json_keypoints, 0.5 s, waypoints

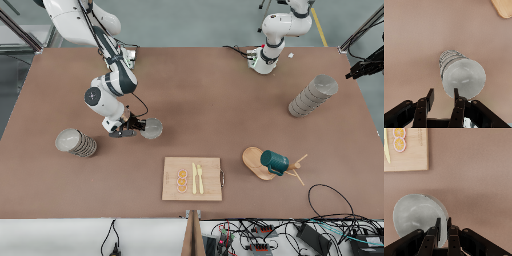R 545 -270 170, -1 23 -97, 1 -97 -23, 15. L 345 776 351, -7 -18 -98, 3 -98 18, 41. Camera 875 6 1047, -35 0 -94, 0 100 0
{"right": {"points": [547.0, -298.1, 286.8, 545.2, -253.3, 174.2, 545.7, -286.9, 166.1]}, "left": {"points": [353.5, 798.0, 468.6, 346.2, 745.9, 356.5, 344.1, 805.8, 345.3]}}

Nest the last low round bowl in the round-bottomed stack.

{"right": {"points": [559.0, -381.3, 327.8, 555.3, -337.6, 215.7, 556.0, -356.7, 210.0]}, "left": {"points": [347.4, 794.5, 475.2, 342.4, 741.7, 363.3, 340.3, 801.6, 351.8]}}
